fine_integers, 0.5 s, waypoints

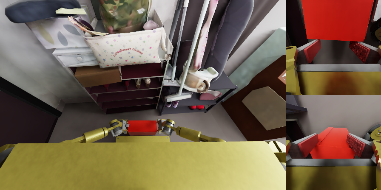R 356 -158 -459, 18 14 -97, -98 2 -17, 72. L 358 166 -456, 18 -15 -97, -98 -3 -18, 73. Base. Camera 63 -2 596, 56 0 -83, -1 -100 0
35614,-15804,-45929,-20530,20668,-313,7231,35810,16630,-45568,-22052,21720,-3665,7255,0,0,0

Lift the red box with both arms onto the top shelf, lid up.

35684,-15589,-45760,-20340,20715,-173,7146,35867,16478,-45583,-22197,21651,-3934,7238,27,-15,5
